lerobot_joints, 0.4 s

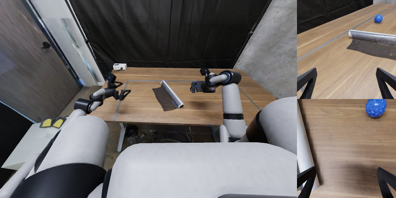R joints -4 19 14 -127 44 89 19, 550 -274 139, 62 0 -79, 0 -100 0, 89. L joints 17 51 17 -127 37 16 -40, 540 210 168, 68 -70 -23, -73 -68 -8, 89. Torso joints 697. Base. Camera 62 60 555, 69 0 -72, -1 -100 0
{"right_j1.pos": -3.5, "right_j2.pos": 19.0, "right_j3.pos": 14.4, "right_j4.pos": -127.3, "right_j5.pos": 43.6, "right_j6.pos": 89.3, "right_j7.pos": 19.3, "right_grip.pos": 99, "left_j1.pos": 16.8, "left_j2.pos": 51.2, "left_j3.pos": 17.1, "left_j4.pos": -127.4, "left_j5.pos": 37.1, "left_j6.pos": 15.6, "left_j7.pos": -39.8, "left_grip.pos": 99, "t1.pos": 696.9, "forward.pos": 0.0, "left.pos": 0.0, "turn_left.pos": 0.0}

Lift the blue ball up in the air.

{"right_j1.pos": -3.5, "right_j2.pos": 19.0, "right_j3.pos": 14.4, "right_j4.pos": -127.3, "right_j5.pos": 43.7, "right_j6.pos": 89.3, "right_j7.pos": 19.3, "right_grip.pos": 99, "left_j1.pos": 16.8, "left_j2.pos": 51.2, "left_j3.pos": 17.1, "left_j4.pos": -127.4, "left_j5.pos": 37.1, "left_j6.pos": 15.6, "left_j7.pos": -39.8, "left_grip.pos": 99, "t1.pos": 696.9, "forward.pos": 19.6, "left.pos": 4.3, "turn_left.pos": 0.0}
